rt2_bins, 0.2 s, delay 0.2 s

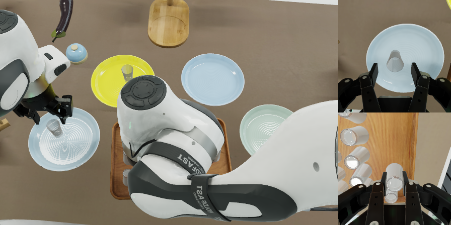R 249 55 72, -2 1 -100, -100 -10 2, 27. L 368 305 80, -1 1 -100, 8 -100 -1, 62. Camera -16 3 850, 49 1 -87, 6 -100 2

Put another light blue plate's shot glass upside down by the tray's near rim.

0 128 130 127 128 128 128 255 128 128 121 128 128 128 75
